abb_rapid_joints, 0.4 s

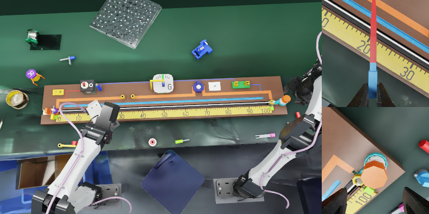R joints -34 132 123 -80 0 15, 373 -561 120, 1 -1 -100, -75 -66 0, 56. L joints -22 80 55 -45 -22 -50, 300 253 138, 43 22 -88, 51 -86 3, 7. Camera 81 24 1084, 27 -1 -96, -5 -100 0
T_ROB_R: MoveAbsJ [-34.1,131.8,122.6,-80.1,0.3,14.5], vmax, fine, tool0;
T_ROB_R: g_MoveTo 56.3;
T_ROB_L: MoveAbsJ [-22.3,79.9,55.0,-45.2,-21.6,-49.6], vmax, fine, tool0;
T_ROB_L: g_MoveTo 7.0;

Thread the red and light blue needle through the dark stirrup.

T_ROB_R: g_MoveTo 56.9;
T_ROB_L: MoveAbsJ [-33.5,88.6,61.9,-47.0,-24.0,-53.0], vmax, fine, tool0;
T_ROB_L: g_MoveTo 0.0;
